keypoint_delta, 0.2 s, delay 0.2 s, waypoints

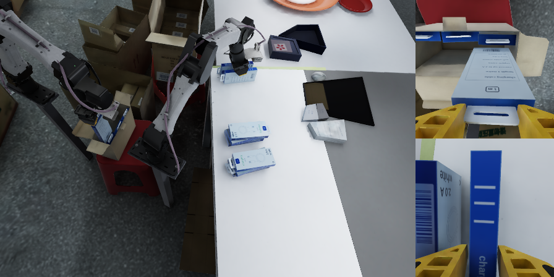R 209 802 799, 32 94 8, 22 1 -98, 23. L -366 802 521, -4 100 3, -25 2 -97, 40. Camera 865, 6 87 48, 100 -7 0

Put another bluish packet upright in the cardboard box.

R500499501501500487497499506 L496547500499499506497499497
